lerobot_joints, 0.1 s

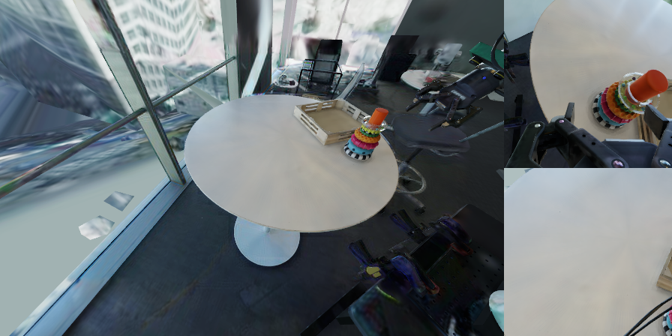R joints -17 8 -25 -127 47 107 28, 455 -182 192, 25 66 -71, 97 -14 21, 88. Camera 279 510 466, 60 -34 -72, -47 -88 2
{"j1.pos": -16.7, "j2.pos": 7.9, "j3.pos": -24.7, "j4.pos": -126.8, "j5.pos": 47.1, "j6.pos": 106.8, "j7.pos": 27.7, "grip.pos": 100}

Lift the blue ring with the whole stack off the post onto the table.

{"j1.pos": -19.0, "j2.pos": 13.8, "j3.pos": -25.5, "j4.pos": -124.7, "j5.pos": 55.6, "j6.pos": 105.7, "j7.pos": 32.6, "grip.pos": 100}
